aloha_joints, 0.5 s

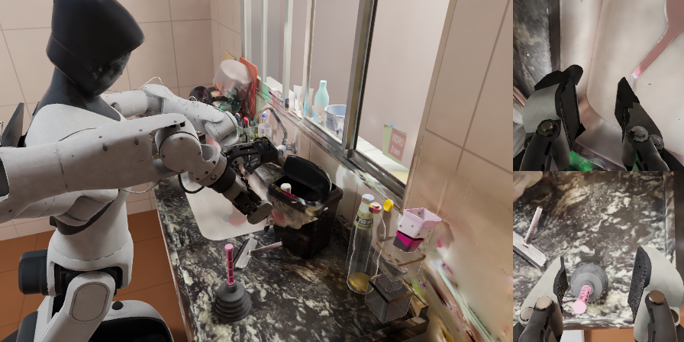R joints -44 44 70 -126 41 14 46, 369 -400 457, 67 0 -75, 0 -100 0, 51. L joints 4 -49 -2 -93 37 -21 -71, 520 205 183, 38 7 -92, -90 -21 -39, 24. Camera 146 -1028 932, 28 82 -50, 95 -32 0
[0.064, -0.851, -0.042, -1.622, 0.642, -0.364, -1.245, 0.20, -0.775, 0.769, 1.221, -2.197, 0.716, 0.242, 0.808, 0.43]

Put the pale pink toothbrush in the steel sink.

[0.208, -0.691, -0.043, -1.569, 1.081, -0.026, -0.747, 0.20, -0.775, 0.769, 1.221, -2.197, 0.716, 0.242, 0.808, 0.43]
